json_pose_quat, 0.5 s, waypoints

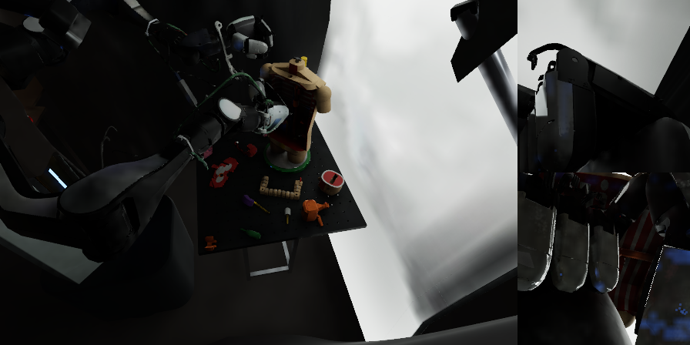R 504 60 250, 49 66 57, -71 -7 70, 0, tips 52 90 69, 52 66 74, 28 80 14, 41 79 -2, 54 79 -14. L 534 138 316, 42 -79 45, 86 50 8, 4, tips 39 -89 70, 38 -58 71, 23 -73 15, 37 -72 0, 53 -72 -12. Camera 352 -564 630, 14 64 -76, 97 -23 -2
{"right": {"position": [0.504, 0.060, 0.250], "rotation": [0.498, 0.019, 0.464, 0.733], "gripper": 0.000, "thumb": [0.052, 0.090, 0.069], "index": [0.052, 0.066, 0.074], "middle": [0.028, 0.080, 0.014], "ring": [0.041, 0.079, -0.002], "little": [0.054, 0.079, -0.014]}, "left": {"position": [0.534, 0.138, 0.316], "rotation": [0.749, 0.291, 0.436, -0.405], "gripper": 0.004, "thumb": [0.039, -0.089, 0.070], "index": [0.038, -0.058, 0.071], "middle": [0.023, -0.073, 0.015], "ring": [0.037, -0.072, 0.000], "little": [0.053, -0.072, -0.012]}}

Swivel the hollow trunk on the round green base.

{"right": {"position": [0.505, 0.073, 0.250], "rotation": [0.498, 0.020, 0.461, 0.734]}, "left": {"position": [0.534, 0.138, 0.317], "rotation": [0.750, 0.290, 0.436, -0.404], "gripper": 0.010, "thumb": [0.039, -0.088, 0.070]}}
